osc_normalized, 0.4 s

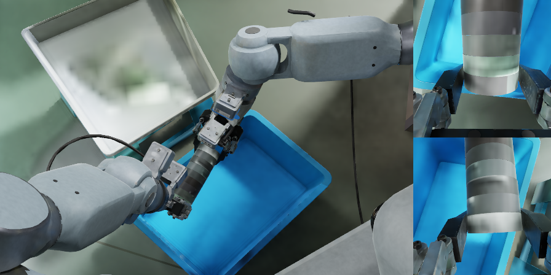R 371 62 281, -22 45 -87, 85 52 6, 52. L 303 171 278, -7 -23 -97, -83 -52 18, 52. Camera 113 201 1380, 26 -14 -96, -47 -88 0

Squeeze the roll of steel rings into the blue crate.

[-0.141, -0.089, -0.297, -0.030, 0.050, 0.022, 0.77, -0.144, -0.105, -0.300, -0.041, 0.057, 0.014, 0.77]
